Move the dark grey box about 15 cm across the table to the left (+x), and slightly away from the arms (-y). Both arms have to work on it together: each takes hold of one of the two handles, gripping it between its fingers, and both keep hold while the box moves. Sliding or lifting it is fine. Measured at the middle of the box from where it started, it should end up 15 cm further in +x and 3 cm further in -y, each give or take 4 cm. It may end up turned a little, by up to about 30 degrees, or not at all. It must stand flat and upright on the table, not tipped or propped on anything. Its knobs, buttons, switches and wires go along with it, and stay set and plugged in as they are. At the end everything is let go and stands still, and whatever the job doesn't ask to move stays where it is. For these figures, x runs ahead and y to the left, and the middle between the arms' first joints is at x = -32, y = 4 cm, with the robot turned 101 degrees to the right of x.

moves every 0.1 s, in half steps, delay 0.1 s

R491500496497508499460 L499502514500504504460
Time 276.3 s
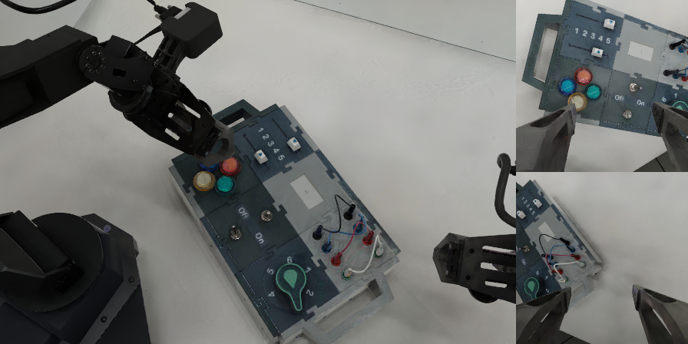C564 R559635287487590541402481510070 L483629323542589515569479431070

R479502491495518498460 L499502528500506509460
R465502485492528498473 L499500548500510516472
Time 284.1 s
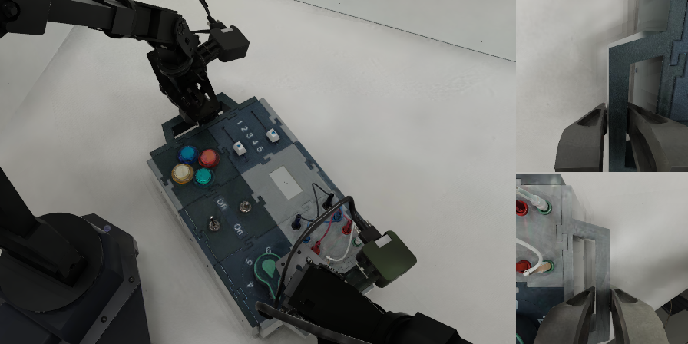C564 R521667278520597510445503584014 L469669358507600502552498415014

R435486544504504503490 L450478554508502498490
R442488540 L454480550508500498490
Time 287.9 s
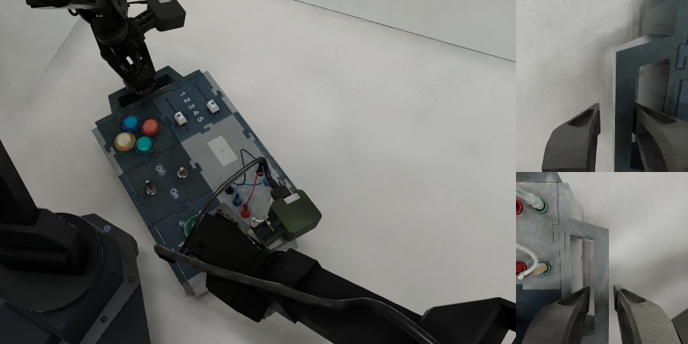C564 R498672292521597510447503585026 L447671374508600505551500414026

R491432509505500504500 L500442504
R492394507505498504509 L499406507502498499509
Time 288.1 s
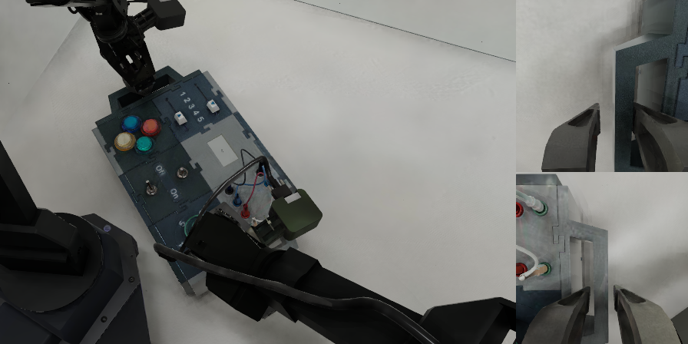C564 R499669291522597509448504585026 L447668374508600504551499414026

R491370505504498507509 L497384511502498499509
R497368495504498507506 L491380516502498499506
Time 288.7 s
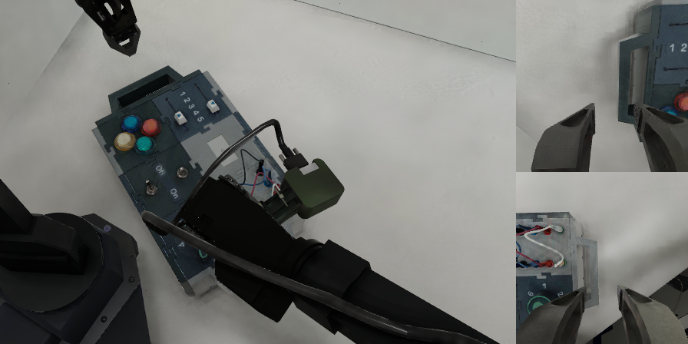C564 R501647290522597509448503586035 L445646377508600504551499414034

R488476502503496505500 L502488499
R488478502505496504500 L503488501
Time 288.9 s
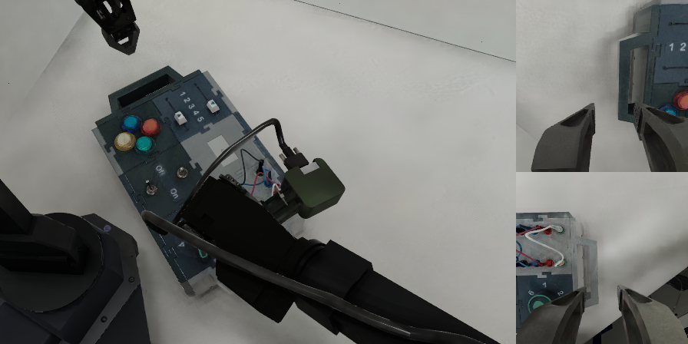C564 R501647289521597509448504585035 L445646377508600504551499414034

R488480502506498506500 L503488501
R489484501505498504500 L503492501
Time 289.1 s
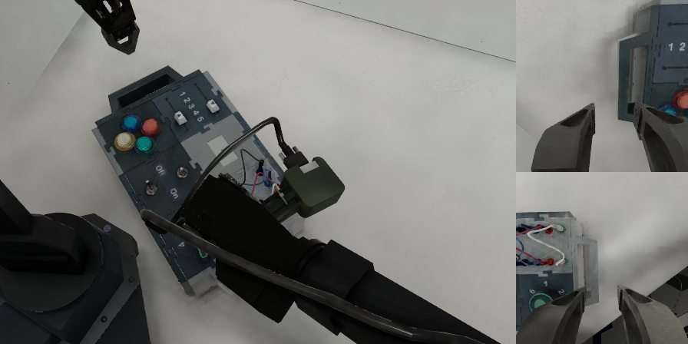C564 R500646290520597510448503585035 L445645377508600504551500414034

R494490501 L503496501
R497494504
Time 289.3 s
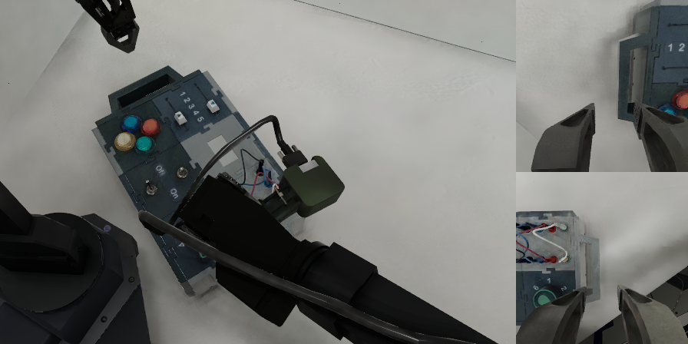C564 R499645290520598511447501585035 L445645377508600505552500414034

R498496501
hold
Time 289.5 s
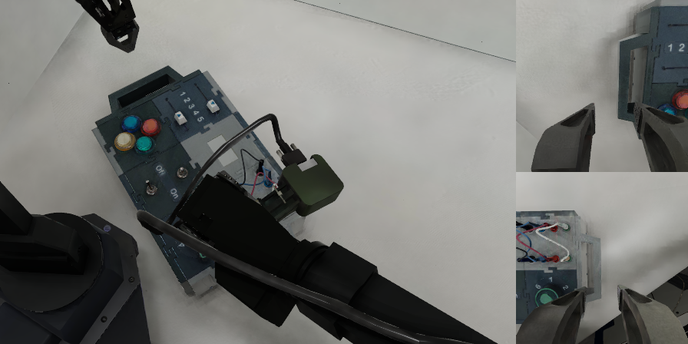C564 R499645290519598511447501585035 L445645377508600505552500414034

hold
hold
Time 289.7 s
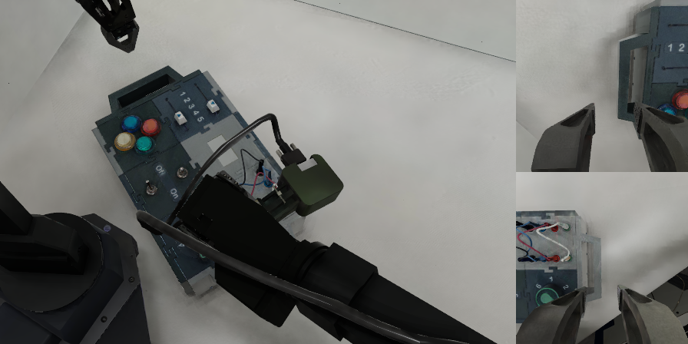C564 R499644290519598511447501585035 L445645377508600505552500414034

hold
hold
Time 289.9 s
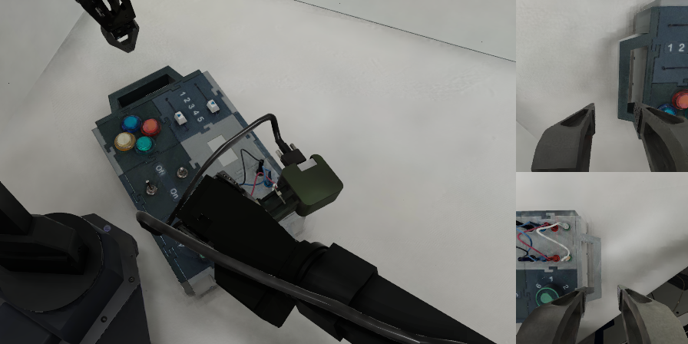C564 R499644290519598511447501585035 L445645377508600505552500414034

hold
hold
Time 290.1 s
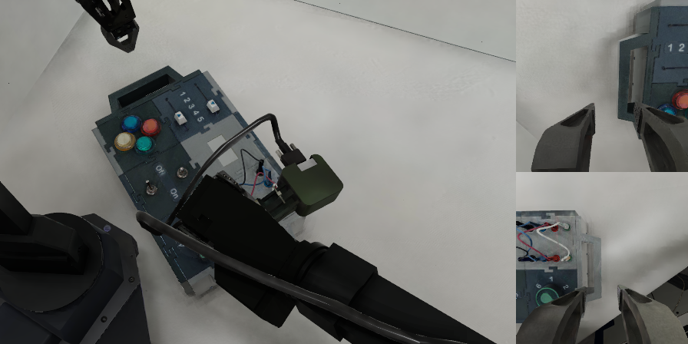C564 R499644290519598511447501585035 L445645377508600505552500414034

hold
hold
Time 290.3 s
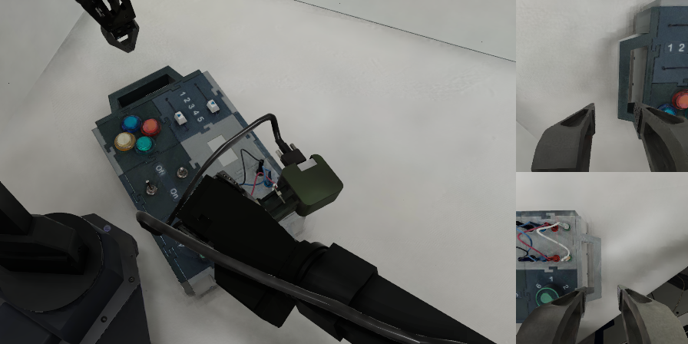C564 R499644290519598511447501585035 L445645377508600505552500414034

hold
hold
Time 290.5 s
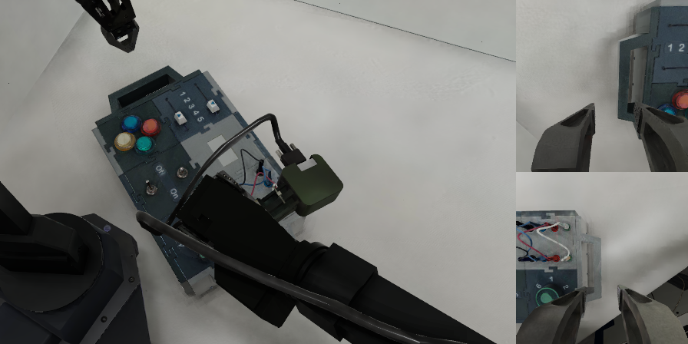C564 R499644290519598511447501585035 L445645377508600505552500414034

hold
hold
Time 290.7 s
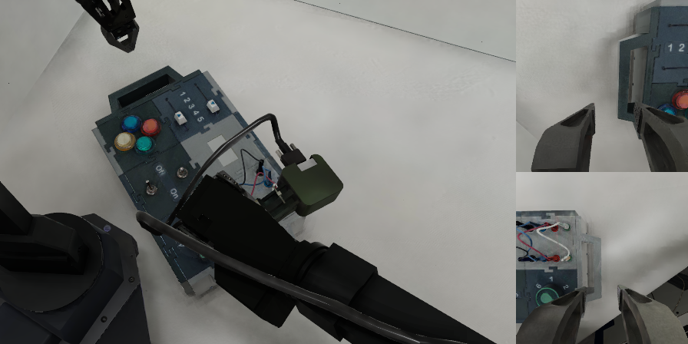C564 R499644290519598511447501585035 L445645377508600505552500414034

done
